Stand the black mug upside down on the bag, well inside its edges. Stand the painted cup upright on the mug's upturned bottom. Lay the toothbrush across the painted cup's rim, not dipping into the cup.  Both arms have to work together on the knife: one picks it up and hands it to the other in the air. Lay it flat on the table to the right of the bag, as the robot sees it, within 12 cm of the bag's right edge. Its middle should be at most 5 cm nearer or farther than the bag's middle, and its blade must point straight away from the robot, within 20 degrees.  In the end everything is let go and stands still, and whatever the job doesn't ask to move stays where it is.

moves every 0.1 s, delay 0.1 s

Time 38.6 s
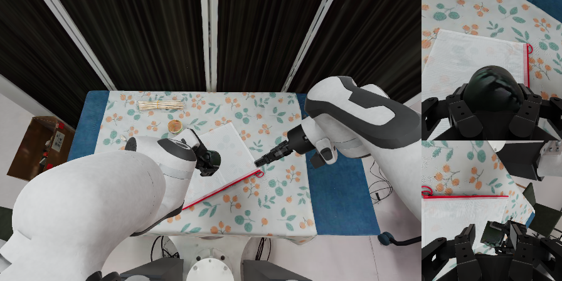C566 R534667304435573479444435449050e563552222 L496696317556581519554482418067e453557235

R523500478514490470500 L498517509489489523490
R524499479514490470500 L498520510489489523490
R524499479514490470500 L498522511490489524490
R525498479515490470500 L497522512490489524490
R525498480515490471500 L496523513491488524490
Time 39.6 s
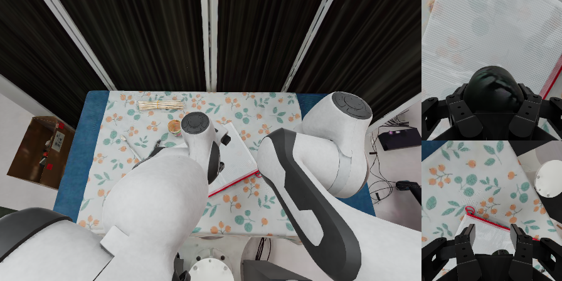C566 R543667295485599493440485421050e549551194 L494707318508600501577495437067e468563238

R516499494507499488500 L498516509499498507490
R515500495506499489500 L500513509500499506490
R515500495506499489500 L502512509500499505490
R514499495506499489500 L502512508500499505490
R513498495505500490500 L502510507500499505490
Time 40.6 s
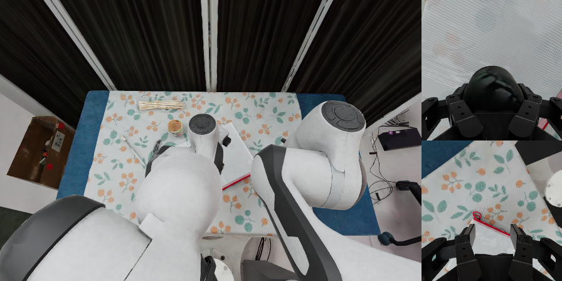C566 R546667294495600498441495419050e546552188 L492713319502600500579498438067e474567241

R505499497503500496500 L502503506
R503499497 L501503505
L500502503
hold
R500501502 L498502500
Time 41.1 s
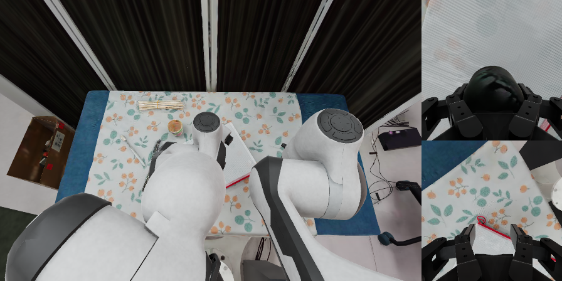C566 R548666293500600501441501419050e545553184 L493714320500600500579500439067e475568242

R499501502 L498501499
R499501502 L498501499
R499501502 L498501499
R499501502 L498501499
R499501502 L498501499
R499501502 L498501499
R499501502 L498501499
R499501502 L498501499
R499501503 L499501499
R499500503 L499501499
R500499503
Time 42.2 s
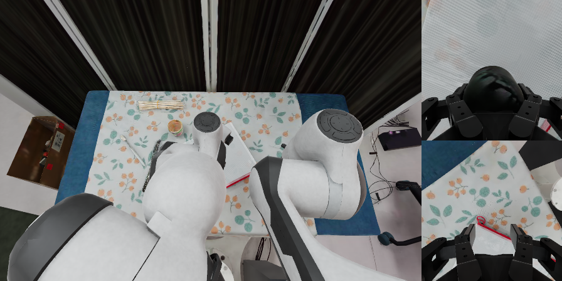C566 R548667293500600501441501419050e545553185 L493714321500600500579500438067e475568242

R500499502
R501499501
hold
hold
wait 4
L499501499500500500518
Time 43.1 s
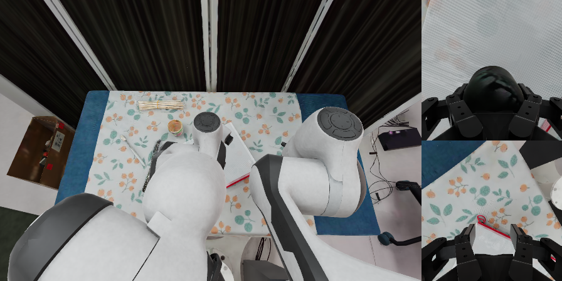C566 R548666293500600501441500419050e545553186 L493714321500600500579500439067e475569242

L499501499500500500518
L499501499500500500518
L500500500500500500512
L503496502
L505493504
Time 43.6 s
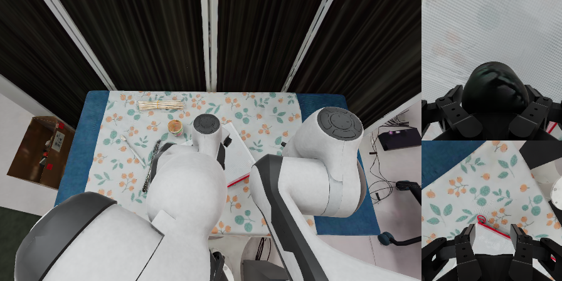C566 R548666293500600501441500419050e545553186 L492716319498600499579500439085e476569242

L506493504
L506493503
L505494502
L504495500
L502496498
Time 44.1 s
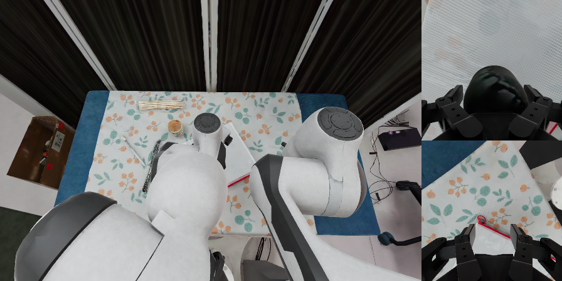C566 R548666293500600501441500419050e545553186 L493715321499600500579501438085e476569242

L501498497
L500490497
L499481496
L499461496
L499444496
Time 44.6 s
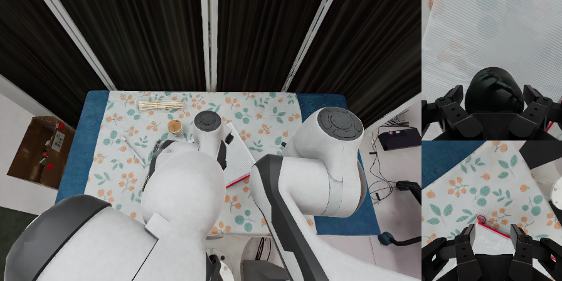C566 R548666293500600501441500419050e545553186 L493712321499600500578501438085e474567240

L486439493497495500500
L472442490495492500500
L458465488493489501500
L451486487492488501500
L450503488492488502500
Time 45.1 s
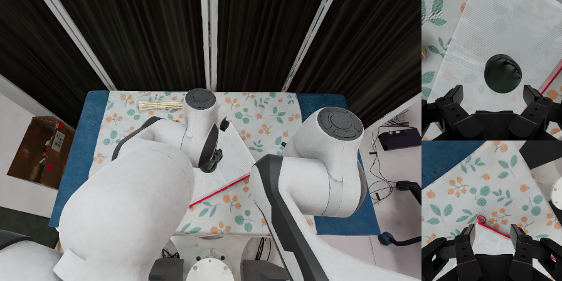C566 R548666293500600501441500419050e545553186 L486692322498600496582500443085e463559234

L450513490492488504461
L450517493492488505461
L452517495492488505463
L451518498492488505478
L450520499492487505492
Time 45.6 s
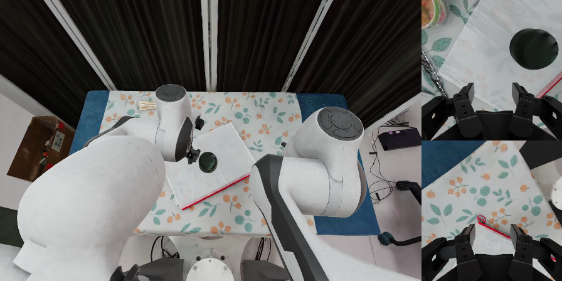C566 R548666293500600501441500419050e545553186 L468694318497599486590496456050e458558235

L451520500492487505500
L451520501492487505500
L455520502492487505500
L461518504493488504500
L469516506494490503500
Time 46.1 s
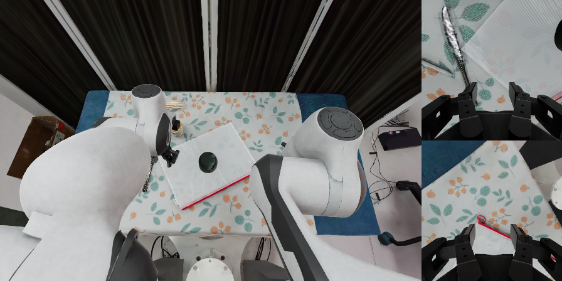C566 R548666293500600501441500419050e545553186 L450699315494597475595498470046e458560240

L475515506495492503500
L480513506496493502500
L483512506496494501500
L486511506497495501500
L488510506497496501500
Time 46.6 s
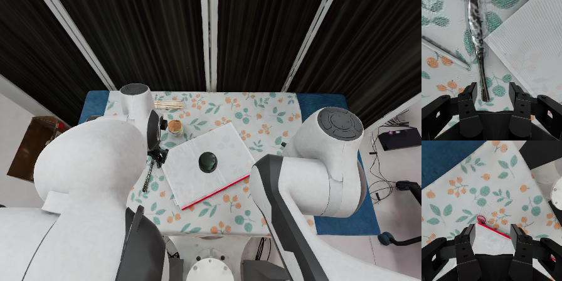C566 R548667293500600501441500419050e545553186 L440702315493595470598500478046e459563245

L489510506498496501500
L490510506498496500500
L490510506498496500500
L490510506498496500500
L493509506498497500500
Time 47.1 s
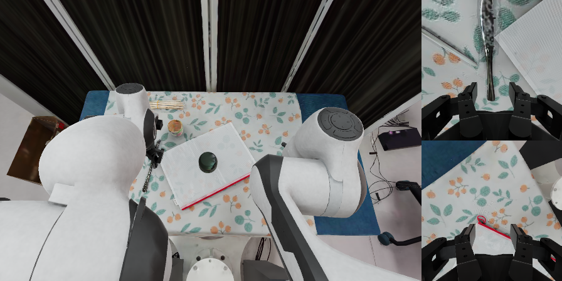C566 R548666293500600501441500419050e545553185 L436703315493594468598501482046e459564247

L496508506
L498508506
L500507506
L500507506
L499507506
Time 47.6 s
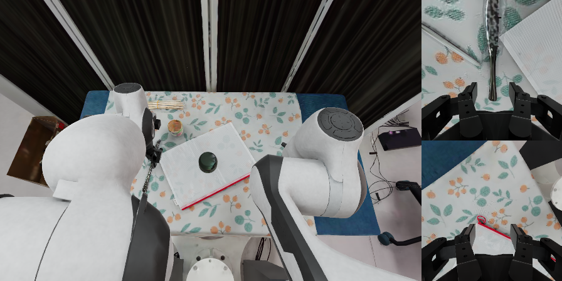C566 R548666293500600501441501419050e545553185 L435704315494594467599501484046e459565248

L498506504
L498504502
hold
hold
L502498499
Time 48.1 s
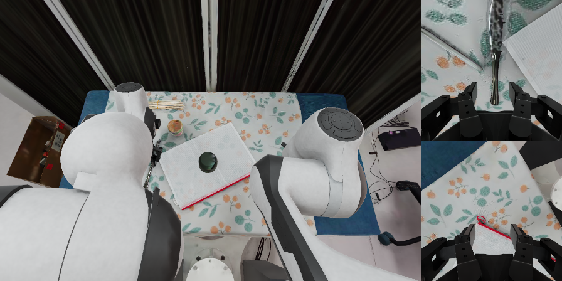C566 R548666293500600501441501419050e545553185 L434706316493594466599501484046e462567251

L503497499
L503498499
L503498499
L502498499
L502497499
L501497499
L501497499
L501498499
L501499498
L500500498
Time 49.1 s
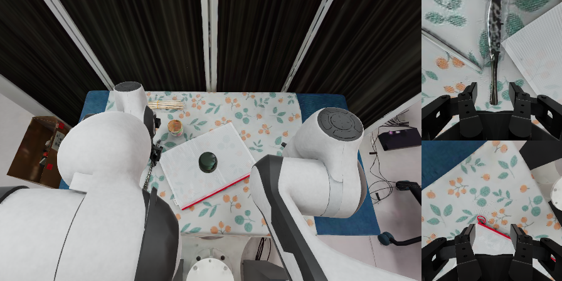C566 R548666293500600501441501419050e545553185 L435705317494594466599500484046e461567250

L500501497
L499501497
L499501498
L499501498
hold
hold
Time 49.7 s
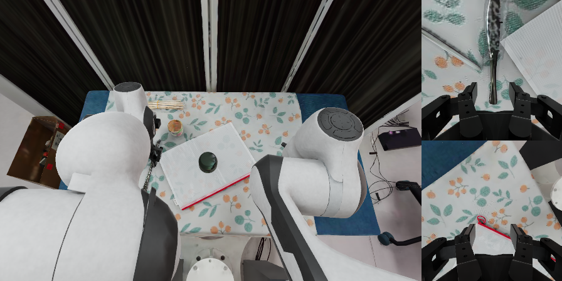C566 R548666293500600501441501419050e545553185 L435705316495594466599500484046e461567250

hold
hold
hold
L500508499500500500486
L500514497500500500486
L499519496500500500487
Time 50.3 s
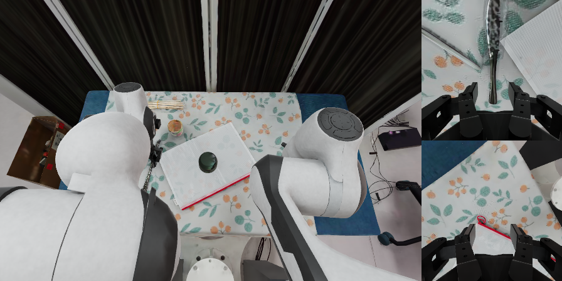C566 R548666293500600501441501419050e545553185 L435705316495594466599500484038e461567250

L499518497
L498518499
L497517500
L496518501
L495519501
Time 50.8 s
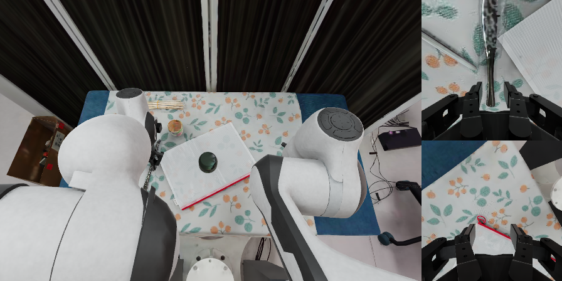C566 R548666293500600501441501419050e545553185 L436709313495594466599499484032e460567251

L495519501
L496517501
L496514502
L496512503
L496510504
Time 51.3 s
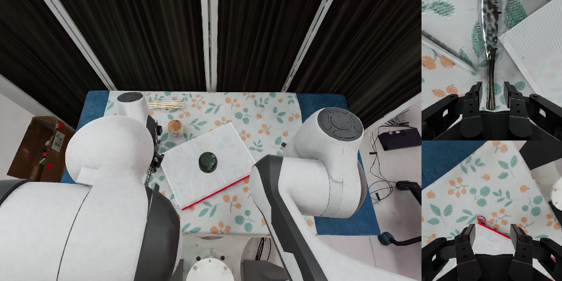C566 R548666293500600501441501419050e545553185 L436712312495594466599499484032e461568252

L496510504
L496509504
L497509503
L499507503
L500503504
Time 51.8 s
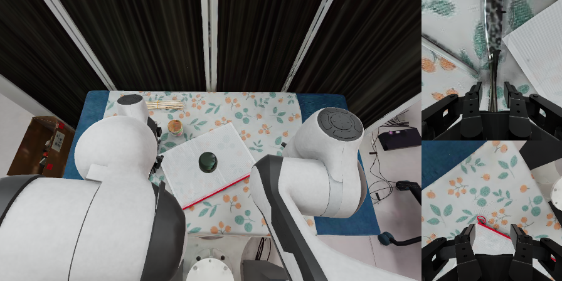C566 R548666293500600501441501419050e545553185 L435714312495594466599500484032e462570254

L501500504
L501498504
L502497504
L502498503
L502498503
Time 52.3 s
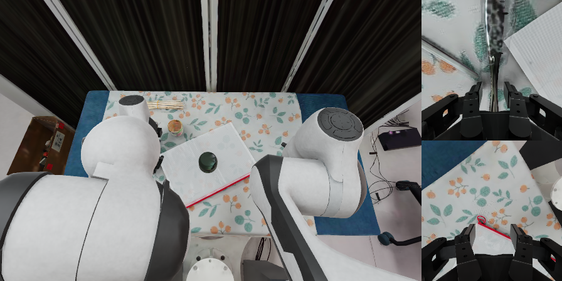C566 R548666293500600501441501419050e545553185 L434715313494594466599500484032e463571255

L501498501
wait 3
L501499498
L501499499
hold
hold
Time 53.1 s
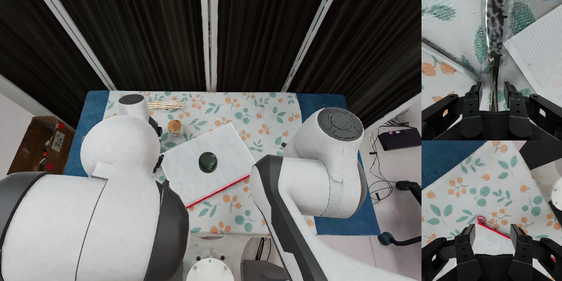C566 R548666293500600501441501419050e545553185 L435715313494594466599500484032e463571255

hold
hold
R493501501 L500499500501500500468
R486503501 L500499500501500500468
R472506502 L500490499501500500470
